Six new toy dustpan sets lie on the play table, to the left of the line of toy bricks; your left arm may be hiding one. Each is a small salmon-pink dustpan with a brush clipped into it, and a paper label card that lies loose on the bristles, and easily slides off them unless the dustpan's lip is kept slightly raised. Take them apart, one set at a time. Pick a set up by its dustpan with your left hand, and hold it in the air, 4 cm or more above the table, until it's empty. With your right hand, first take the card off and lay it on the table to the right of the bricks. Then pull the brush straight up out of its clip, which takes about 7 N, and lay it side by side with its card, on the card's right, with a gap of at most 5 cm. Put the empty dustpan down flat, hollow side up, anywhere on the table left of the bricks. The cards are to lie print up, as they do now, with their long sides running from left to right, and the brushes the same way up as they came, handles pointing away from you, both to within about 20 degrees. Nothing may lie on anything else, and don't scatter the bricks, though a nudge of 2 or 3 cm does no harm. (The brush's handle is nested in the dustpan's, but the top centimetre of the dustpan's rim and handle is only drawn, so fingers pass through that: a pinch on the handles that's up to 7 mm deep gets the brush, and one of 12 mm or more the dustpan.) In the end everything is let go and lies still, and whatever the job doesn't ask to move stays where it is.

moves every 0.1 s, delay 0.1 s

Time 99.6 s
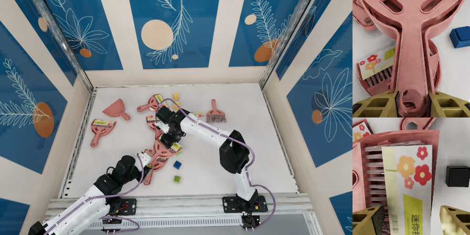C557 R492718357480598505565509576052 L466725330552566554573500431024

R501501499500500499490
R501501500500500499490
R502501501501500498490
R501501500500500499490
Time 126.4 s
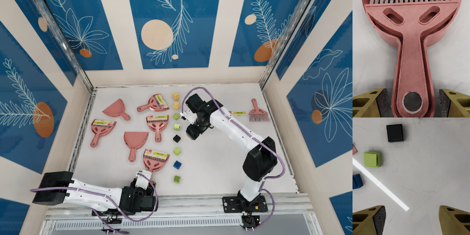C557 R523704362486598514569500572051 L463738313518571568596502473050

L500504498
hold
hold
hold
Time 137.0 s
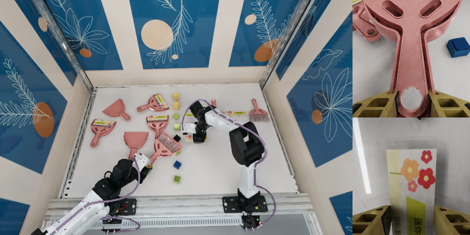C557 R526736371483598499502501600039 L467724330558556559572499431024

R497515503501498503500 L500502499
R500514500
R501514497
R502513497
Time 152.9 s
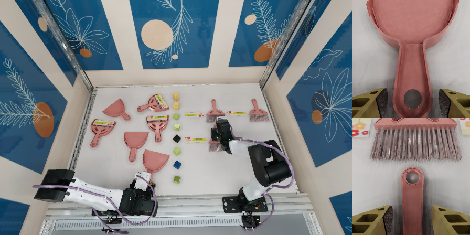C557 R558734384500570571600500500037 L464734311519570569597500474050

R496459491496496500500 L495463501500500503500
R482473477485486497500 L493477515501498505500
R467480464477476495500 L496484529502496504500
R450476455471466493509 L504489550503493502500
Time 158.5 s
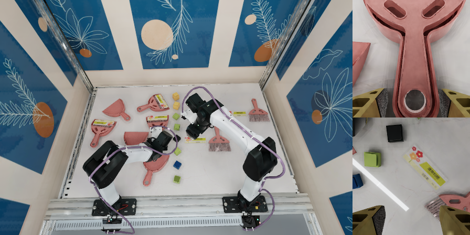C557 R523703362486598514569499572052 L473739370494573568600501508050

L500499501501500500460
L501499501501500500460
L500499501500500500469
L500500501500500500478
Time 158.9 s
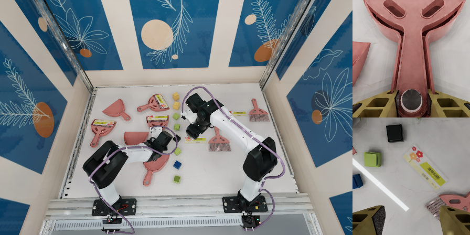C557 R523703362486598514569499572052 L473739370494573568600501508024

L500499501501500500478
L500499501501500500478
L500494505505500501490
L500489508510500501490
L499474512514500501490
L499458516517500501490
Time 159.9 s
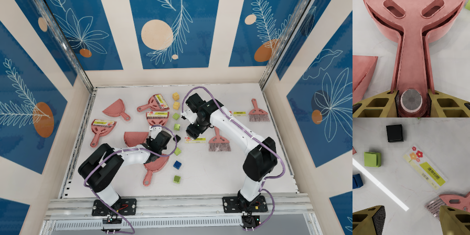C557 R523703362486598514569499572052 L472731371497565576600502503024

R466502495 L493467460511526498490
R450502495 L500474454509533496490
R438505497499503500500 L506477453509536494490
R437511497498505498500 L510480454508537494490
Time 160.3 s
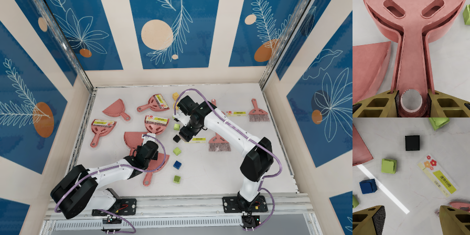C557 R512701359482597515566500575052 L466729356512564576598503481024

R449514498497506497500 L510482457508535494490
R459513498498507496500 L509486457506534495490
R474512501498507496500 L505491458504530497490
R483511503498506496500 L503496458503528499490
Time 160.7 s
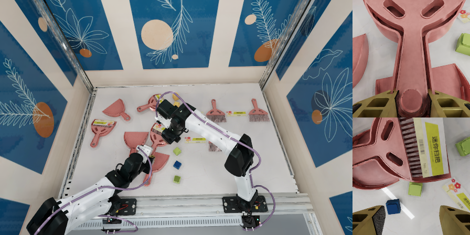C557 R493701356481597515566501576052 L466726341540559570587499451024

R493512504498505496500 L503497466502523500490
R498513505498504495500 L503499474501519500490
R500513504499504496500 L504498485501513500490
R499513505499503496500 L504496492502509500490
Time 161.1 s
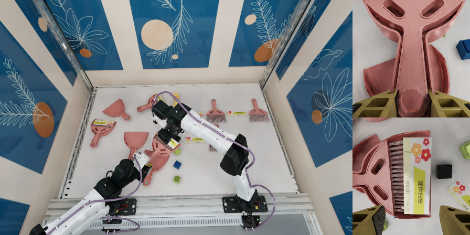C557 R491701356482597515567501574052 L465726332553558562577499436024

R498513505499503496500 L505492497503506498490
R498513505499502496500 L505488501505504497490
R498511504499502497500 L506486503505503496490
R499507502 L506485504506503496490
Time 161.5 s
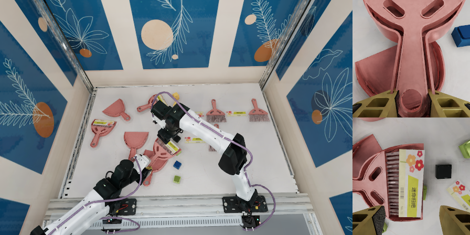C557 R490703357484598514569500573052 L465728329554562558574499433024

L505486504505502496490
L504487504505501496490
L504489504504501497490
L503491504503500497490
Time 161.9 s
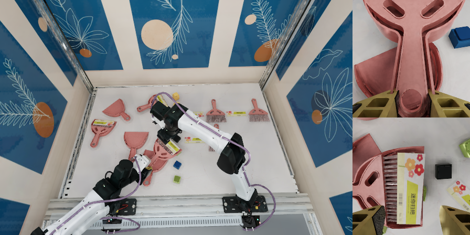C557 R490704357485598514569500572052 L466727329556560558573499431024

L503493503503500498490
L502494503
L501495502
L501497501
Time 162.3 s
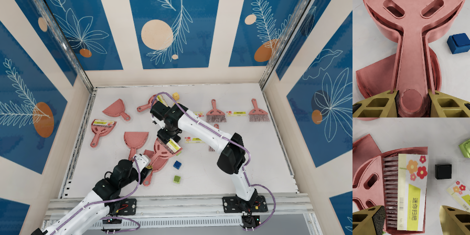C557 R490704357485598514569500572052 L466725330557557559572499431024

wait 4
R500508500498501501500
R501516500497503502500
R501529499495505504500
R501537500494507505500
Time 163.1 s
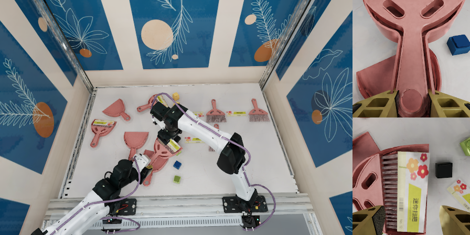C557 R492709356489599512570500571052 L466725330557557559572499431024

R496526503496506508500
R492512508500505510500
R492501510502503510500 L500498502
R494498508502503508500 L502496501
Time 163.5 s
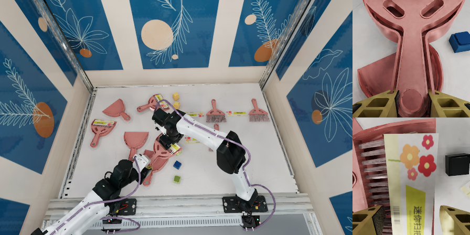C557 R492718355488599507572504569052 L465726330555559559573500432024

R496495508502502507500 L503494502
R497494507502502506500 L503494502501501497490
R497494507502502506500 L504494502
R497494507502502506500 L504494501501501497490
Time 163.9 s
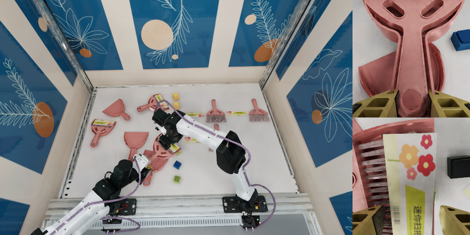C557 R492718355488599507573504569052 L465727330555559559573500432024

R497494507503502506500 L505493501502502497490
R497494506503501505500 L504493501502502497490
R497494504502501503500 L504495501
R497496503 L503496500
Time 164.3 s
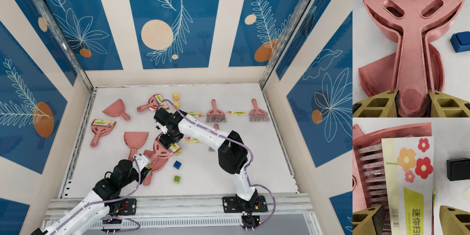C557 R491717356483598508573507567052 L466726330556558560573499432024

R498499501 L503498499
R498499501 L502498499
R498499501 L502498500
hold
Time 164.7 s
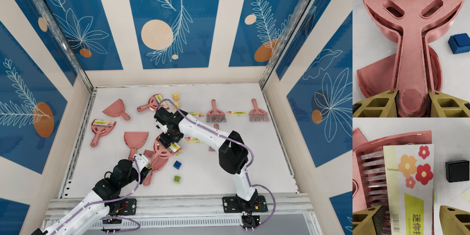C557 R491717356483598508574507567052 L466726330557558559573499431024

hold
L500498501
L500498501
hold
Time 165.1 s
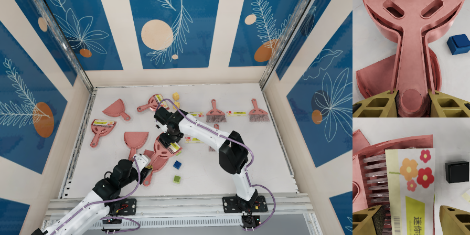C557 R491717357482598509574507567052 L466725330557557559572499431024

hold
R501502499
R501502499
R501502499
R501502499500500499495
R501502499500500499495
R501502499500500499490
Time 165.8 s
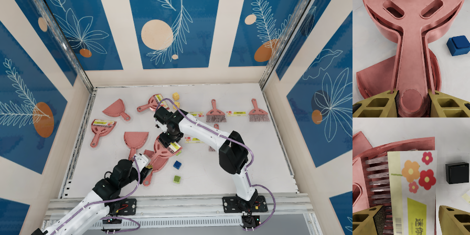C557 R491716357482598509574508567050 L467725330558557559572499431024

R502502500500500499490
R502502499500500499490 L498501500
R501502498499499500490 L498501500
R501502498499499500495
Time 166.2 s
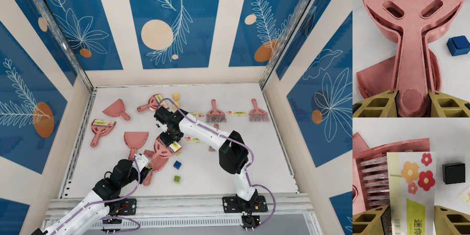C557 R491716358483598510574506567040 L467725330558556559572499431024

R501502498499499500495 L499502500
R500493498499499500495 L499502500
R501484498499499500505
R503477498
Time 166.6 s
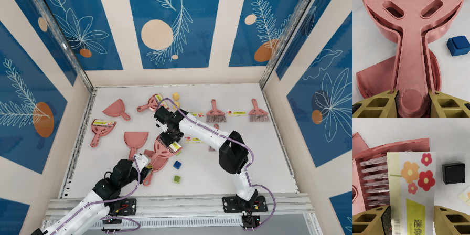C557 R491716358483598510574506567040 L467725330558556559572499431024

R506472498499498500500 L499502499
R525480499499493499500 L498507497
R546489500498488498500 L497510496496499503490
R572498502499483497500 L496511496496499503490
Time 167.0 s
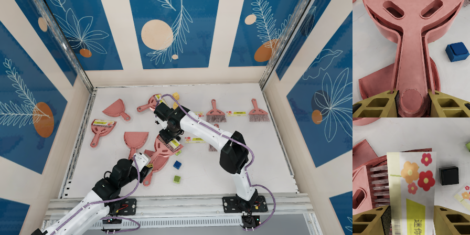C557 R494712359482598510572507569040 L467723331559554560572500430024

R585499507501479498500 L496510497496498503490
R588502509503475500500 L496507499498498502490
R580504511505472502500 L496507499497498502490
R576507511505469504500 L497507498498498501490
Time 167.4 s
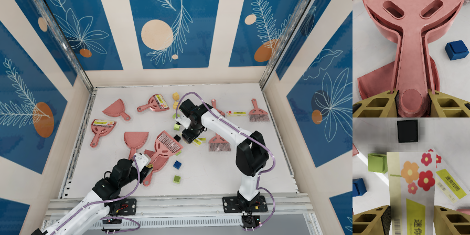C557 R521715361486599504565506576040 L467723331559554560571500430024

R574507511506468504500 L497507498498498501490
R574507512506467504500 L497507498498498501490
R575507511506467504500 L497508498497499502490
R574507510506466504500 L497507498
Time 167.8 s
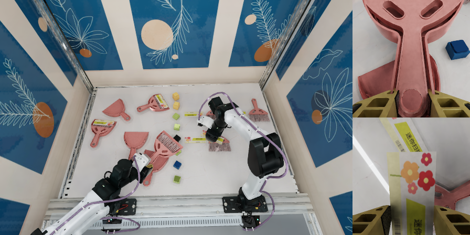C557 R549721366484599502547506588040 L467723331558555560572499431024

R575509508506466503500 L498505499
R572512506505466503500 L499503499
R570518505503467503500
R558525503500470503500
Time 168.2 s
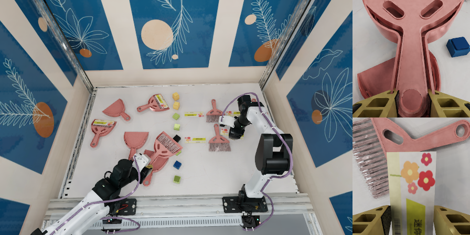C557 R579725371483598504524500597040 L467724330557556559572499431024

R548526504500473503500
R526525505502478503500
R512526504502484503500
R501524502501489503500
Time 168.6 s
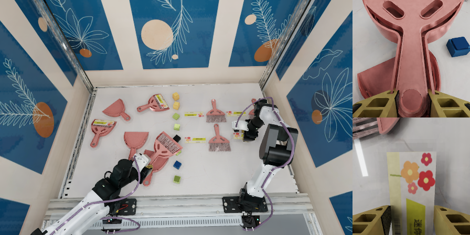C557 R592733373483598501508500600040 L467724330557556559572499431024

R498524497499493503500
R496518494498495503500
R496511493498497503500
R496507493498497503500
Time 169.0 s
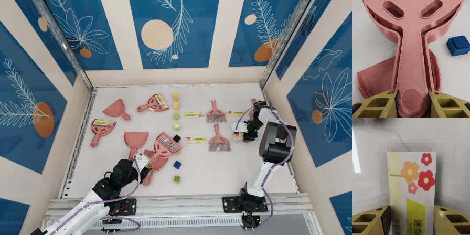C557 R593738374483599503501497600040 L467725330557557559572499431024

R496506492497498503500
R495505491496498504500
R495504490496498504500
R495504491496498503500
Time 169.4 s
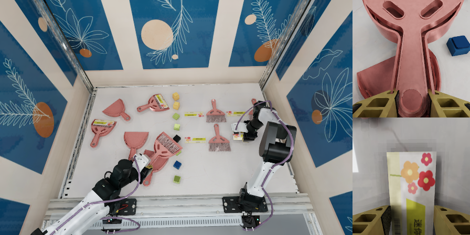C557 R593738375483598504500497600040 L467725330557557559572499431024

R496504491496499503500
R498503492496500502532
R498501493497500502532
R499500494497500501520
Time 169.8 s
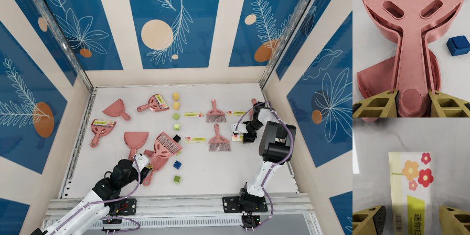C557 R592740374481598502499498600061 L467725330557557559572499431024

R499499495
R499499496
hold
hold
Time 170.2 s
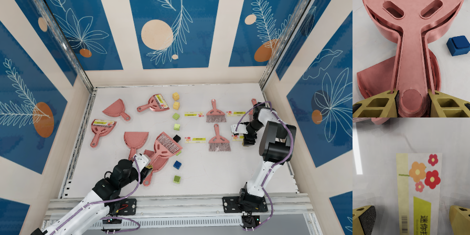C557 R592740373480598500499500600071 L467725330557557559572499431024

hold
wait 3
R501491501
R501482501
R499460501
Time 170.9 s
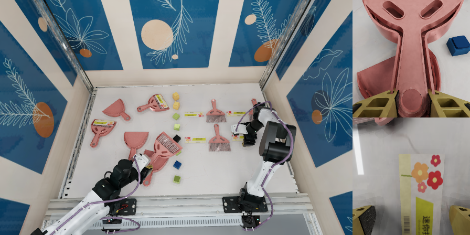C557 R592740372479598498499502600071 L467725330557557559572499431024

R499439505
R491422504504498500500
R482414498504497501500
R467423488502494503500
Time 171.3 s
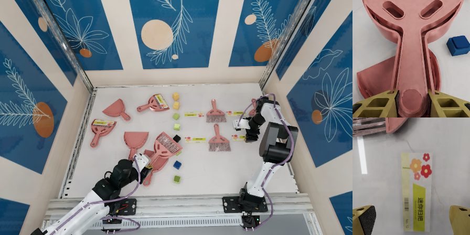C557 R592727373479598498499502600071 L467725330557557559572499431024

R453437482500492506500
R437458475499489508493
R428471474499488509493
R421479474500488510492
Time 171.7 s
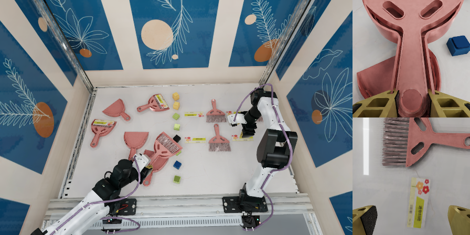C557 R577712370475597494486502599067 L467725330557557559572499431024

R418484473499488511495
R418487474499489512493
R418487476499490512500
R418487478499490513494
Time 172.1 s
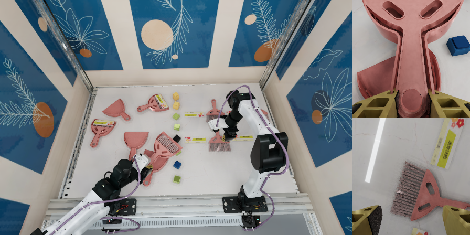C557 R551710361468594484467505594057 L467725330557557559572499431024

R417487481500490513500
R416488485500490514494
R413490489500490514500
R411492493499490514494
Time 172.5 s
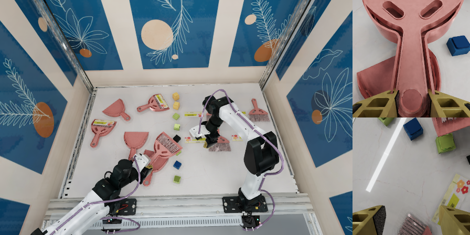C557 R527708351464589473451507587050 L467725330557557559572499431024

R410493492498490514500
R409492490497490514493
R409491488496489514495
R415493486496490513495
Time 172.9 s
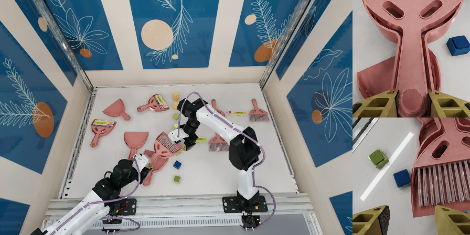C557 R497709346460583462436505577041 L467725330557557559572499431024

R423496482495491511500
R443502479494495508500
R456506479495498506500
R470513483496500504500
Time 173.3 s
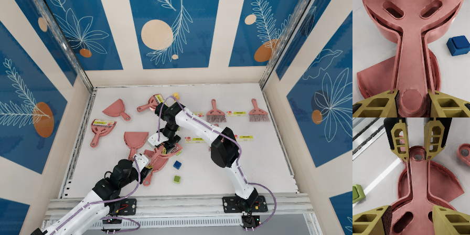C557 R478711339460579453428504569039 L467725330557557559572499431024

R474519490499502505500
R480522497500502505500
R485520503501502505500
R484508507502502506500
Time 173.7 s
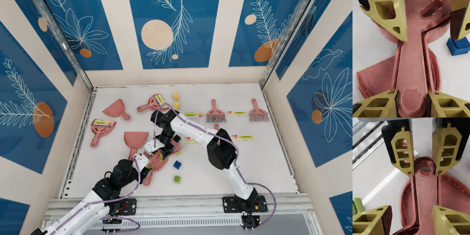C557 R476717335460578451428507569039 L466725330557557559572499431024

R486504507503502505500 L501496502
R487503506502502505500 L501496502
R488503505502502504500 L501495502
R489502505502502504500 L501495502
